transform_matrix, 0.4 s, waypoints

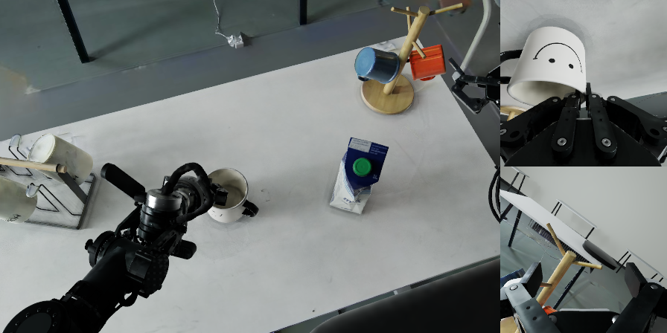R 522 -454 338, 98 19 5, 13 -81 57, 89. L 503 50 87, 50 -32 -80, 53 85 -1, 9. Camera 92 70 963, 43 -12 -89, -27 -96 0
right matrix: -0.148 0.130 0.980 0.522 0.557 -0.808 0.191 -0.454 0.817 0.574 0.047 0.338; gripper: 0.089
left matrix: -0.683 0.528 0.504 0.503 0.421 0.849 -0.319 0.050 -0.597 -0.006 -0.802 0.087; gripper: 0.009

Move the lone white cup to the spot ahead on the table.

left matrix: -0.682 0.529 0.505 0.504 0.423 0.849 -0.317 0.045 -0.597 -0.002 -0.803 0.073; gripper: 0.000
